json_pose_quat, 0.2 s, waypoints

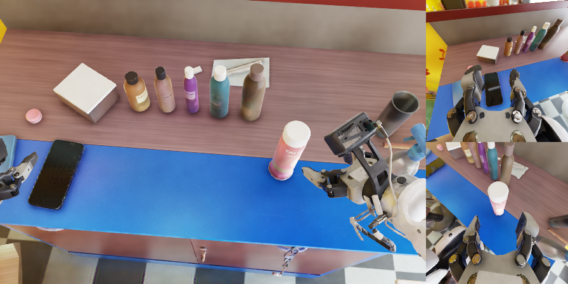R 500 -204 188, 63 53 -57, 64 -77 0, 83. L 460 347 201, 93 -27 -25, -27 -96 1, 56. Camera 222 -26 781, 44 4 -90, 8 -100 0
{"right": {"position": [0.500, -0.204, 0.188], "rotation": [0.160, -0.832, -0.301, -0.437], "gripper": 0.083}, "left": {"position": [0.460, 0.347, 0.201], "rotation": [0.090, 0.785, -0.105, 0.604], "gripper": 0.056}}

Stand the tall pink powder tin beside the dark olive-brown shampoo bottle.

{"right": {"position": [0.528, -0.180, 0.164], "rotation": [0.159, -0.833, -0.302, -0.436], "gripper": 0.084}, "left": {"rotation": [0.089, 0.785, -0.105, 0.604]}}
